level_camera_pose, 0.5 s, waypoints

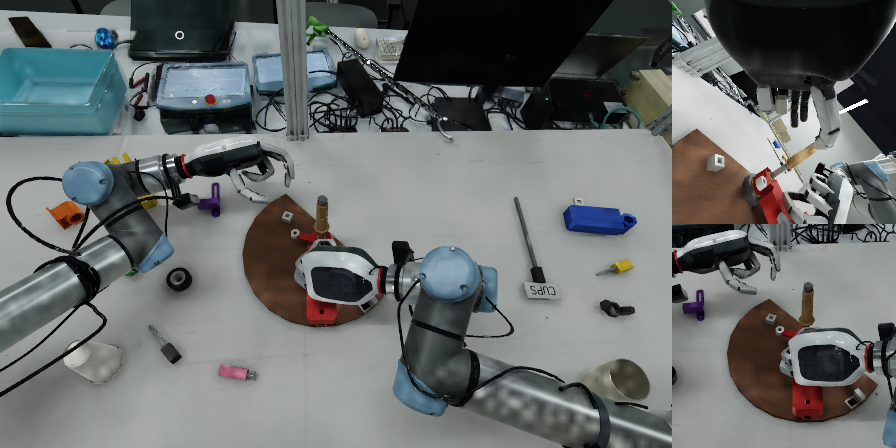R 11 771 344, -4 91 41, -100 -3 -3, 63, tips -29 98 197, -28 176 197, -52 159 185, -19 106 114, -62 116 85. L -94 640 464, 69 -24 -69, -67 15 -73, 61, tips -66 -92 182, -64 -172 185, -84 -159 173, -37 -102 119, -79 -117 77. Camera 844, 4 86 50, 100 -5 0
R503693336496591541400497497063t500500500i500500500m500500500r500500500l500500500 L476660366569476431433515427061t500500500i500500500m500500500r500500500l500500500

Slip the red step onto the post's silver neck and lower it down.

R503693336496591541400497497068t500499500 L477660366569476431433515427060t500501500
